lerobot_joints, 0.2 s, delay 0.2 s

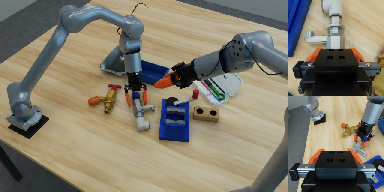R joints 38 90 -71 38 43 -25, 181 -61 275, -10 78 -62, 95 -10 -29, 48. L joints -36 134 -97 61 -28 110, 261 72 26, -39 -30 -87, -58 82 -2, 56. Camera -380 -279 863, 61 30 -74, 45 -89 0
{"right_j1.pos": 38.1, "right_j2.pos": 89.6, "right_j3.pos": -70.5, "right_j4.pos": 38.4, "right_j5.pos": 42.6, "right_j6.pos": -25.2, "right_grip.pos": 53, "left_j1.pos": -35.7, "left_j2.pos": 134.5, "left_j3.pos": -97.1, "left_j4.pos": 61.0, "left_j5.pos": -27.5, "left_j6.pos": 110.2, "left_grip.pos": 62}

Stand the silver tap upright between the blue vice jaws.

{"right_j1.pos": 30.1, "right_j2.pos": 114.6, "right_j3.pos": -81.7, "right_j4.pos": 37.4, "right_j5.pos": 57.0, "right_j6.pos": -24.4, "right_grip.pos": 52, "left_j1.pos": -36.1, "left_j2.pos": 134.7, "left_j3.pos": -96.4, "left_j4.pos": 60.1, "left_j5.pos": -27.4, "left_j6.pos": 109.6, "left_grip.pos": 0}
